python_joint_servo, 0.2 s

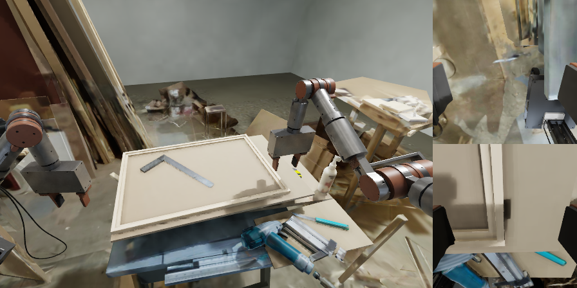R joints -22 81 82 -50 14 117 -1, 742 -250 167, 0 0 -100, 25 -97 0, 72. L joints -126 -59 109 -114 -54 130 -54, 584 452 145, 1 -1 -100, 2 -100 1, 72. Torso joints 542. Base. Head 0 34. Camera 148 2 652, 83 0 -55, 0 -100 0
right.servo_j([-0.391, 1.421, 1.434, -0.881, 0.243, 2.039, -0.018])
right.gripper.move(0.072)
left.servo_j([-2.205, -1.023, 1.905, -1.993, -0.944, 2.265, -0.935])
left.gripper.move(0.072)
torso.move(0.542)
base.move(0.000, 0.000, 0.000)
head.move(0.000, 0.588)

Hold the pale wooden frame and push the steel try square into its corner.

base.move(0.010, 0.002, 0.002)
